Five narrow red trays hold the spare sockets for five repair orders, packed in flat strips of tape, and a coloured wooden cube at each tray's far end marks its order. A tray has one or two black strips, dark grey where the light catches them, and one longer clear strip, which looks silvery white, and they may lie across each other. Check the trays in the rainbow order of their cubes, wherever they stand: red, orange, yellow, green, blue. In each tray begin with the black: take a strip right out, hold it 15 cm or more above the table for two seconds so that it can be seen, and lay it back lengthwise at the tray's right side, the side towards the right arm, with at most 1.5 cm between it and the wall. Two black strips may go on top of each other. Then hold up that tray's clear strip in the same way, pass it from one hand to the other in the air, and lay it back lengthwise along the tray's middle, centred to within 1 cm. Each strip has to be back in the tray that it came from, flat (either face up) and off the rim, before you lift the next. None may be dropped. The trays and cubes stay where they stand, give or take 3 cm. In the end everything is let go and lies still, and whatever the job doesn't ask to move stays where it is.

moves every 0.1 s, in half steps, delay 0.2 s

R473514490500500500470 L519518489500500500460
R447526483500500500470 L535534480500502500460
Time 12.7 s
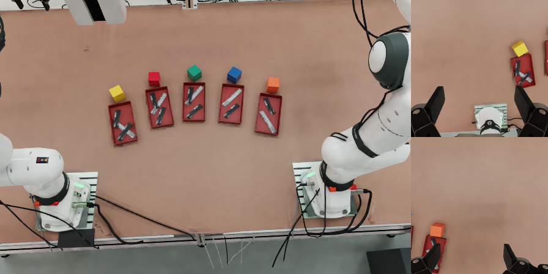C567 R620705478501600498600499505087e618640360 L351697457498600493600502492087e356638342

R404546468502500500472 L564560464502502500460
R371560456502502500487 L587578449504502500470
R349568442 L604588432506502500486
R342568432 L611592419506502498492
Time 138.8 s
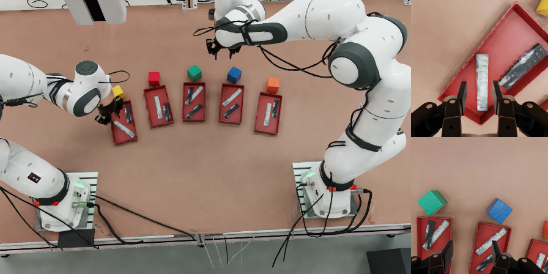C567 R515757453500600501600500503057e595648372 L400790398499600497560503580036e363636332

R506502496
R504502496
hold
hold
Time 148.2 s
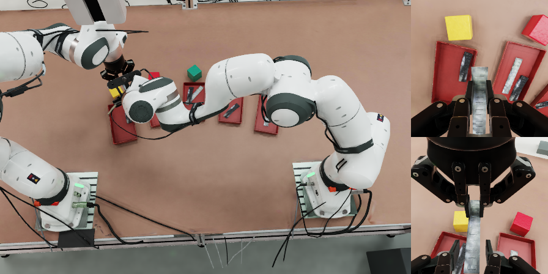C567 R419761415467571562589500546026e553676362 L413761427500600500589500546019e363637334

R502500498500498500480
R502500498500498500480
R502500498500500500480
hold
hold
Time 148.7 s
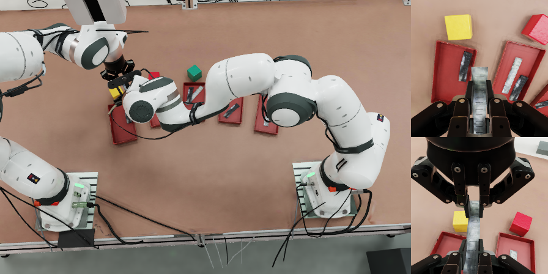C567 R420761414467571562589500546020e553675362 L413761426500600500589500546019e363637334

hold
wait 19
L498502502500500500526
L498502502500500500526
L498502502500500500526
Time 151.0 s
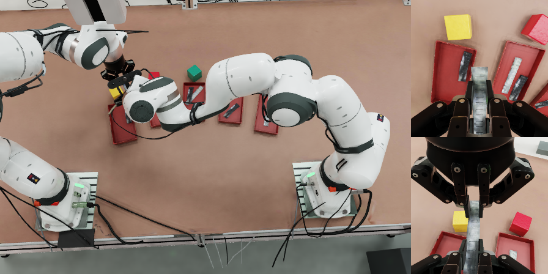C567 R420761414467571562589500546020e553675362 L413761426500600500589500546019e363637334

L502502498500500500515
R496498502 L508502495
R494498504 L512502493
R496498504 L512502493
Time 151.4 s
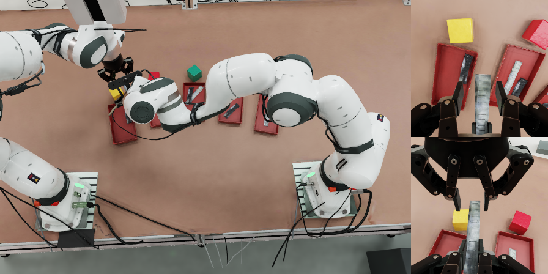C567 R420761414467571562589500547020e553675362 L412761428500600500588500548045e363637334

R496500504 L510502493
R496500504 L506502494
R496500504 L504502496
R496500504
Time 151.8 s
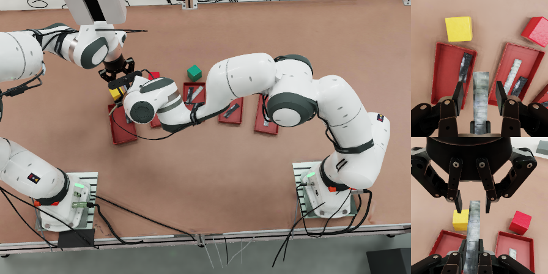C567 R420761414467571562589500546020e554675362 L413761427500600500588500547045e363637334

R496500504
R496500504
R496500504
R496500502 L494476508
R496502502 L489450517
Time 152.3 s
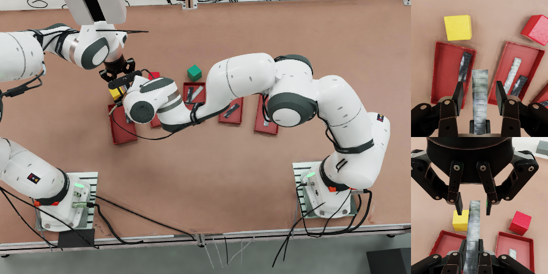C567 R420761414467571562589500546020e554675362 L413761427500600500589500546045e363637334

R496502500 L463428546500504500500
R496504500 L438412568500510502500
R489518489498502502490 L408424590498518502500
R481532481496508506490 L387442601498524502500
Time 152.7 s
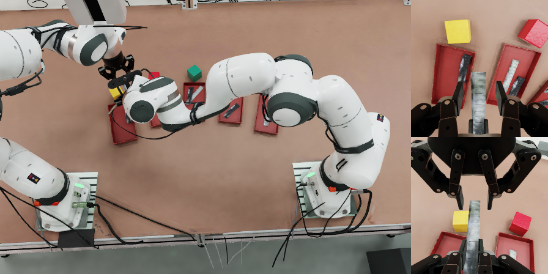C567 R420761414467571563589500546020e553675362 L411756431501600500589499545045e362637335

R466558462491516511490 L379464609498526502500
R455580447487522517490 L381480613498528504500
R444602434485528521490 L386492617496528504500
R436614430483532523490 L392498621494528504500
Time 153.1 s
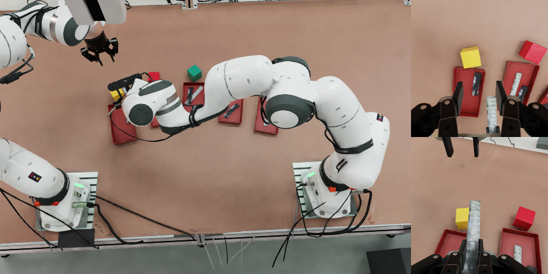C567 R418764411467571562590505543020e551678361 L396748444502600502594498535045e360637337

R440622438483532521490 L394498624494528504500
R443624448485530519490 L396496626494528502500
R458612469491520513490 L398494624494528500500
R469598486496514508490 L400494622494526498500
